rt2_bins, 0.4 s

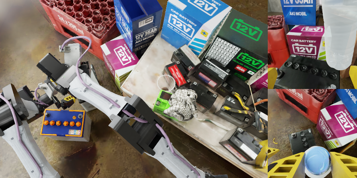R 459 182 132, 69 -5 -72, 0 -100 7, 30. L 440 274 -32, 58 -81 -12, -81 -58 1, 94. Camera 69 0 892, 35 -2 -94, -6 -100 0

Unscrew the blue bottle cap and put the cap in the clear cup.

0 128 132 112 126 132 129 203 128 129 128 128 128 128 0
